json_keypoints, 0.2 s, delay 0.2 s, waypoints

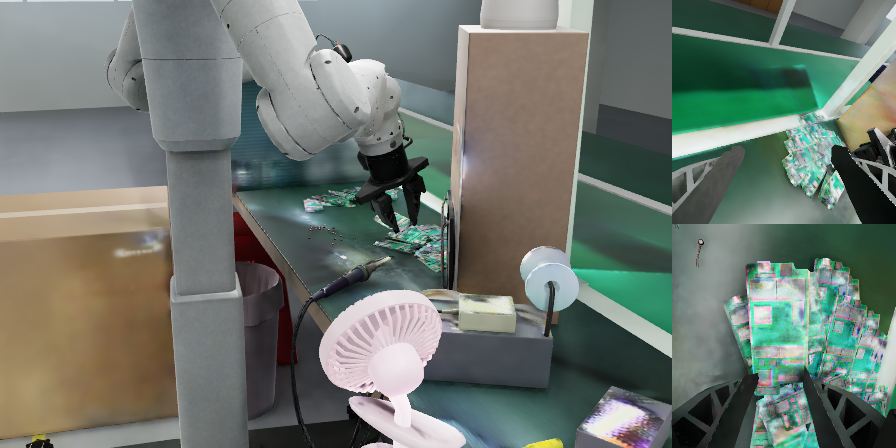R 337 2 49, 32 14 -94, 89 29 35, 38. L 336 243 216, 69 -54 -48, -38 -83 40, 72. Camera -35 -1157 450, 20 93 -31, 98 -21 0
{"right": {"points": [298.0, -15.4, 161.6, 311.1, -7.0, 39.2, 362.5, 10.0, 59.5]}, "left": {"points": [253.5, 307.8, 274.3, 318.5, 204.1, 234.9, 353.6, 281.3, 198.1]}}

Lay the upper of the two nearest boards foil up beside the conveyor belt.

{"right": {"points": [285.6, -21.1, 163.5, 312.3, -2.5, 45.6, 352.4, 11.7, 66.4]}, "left": {"points": [250.8, 299.5, 256.4, 311.2, 190.1, 227.3, 347.8, 260.1, 182.2]}}
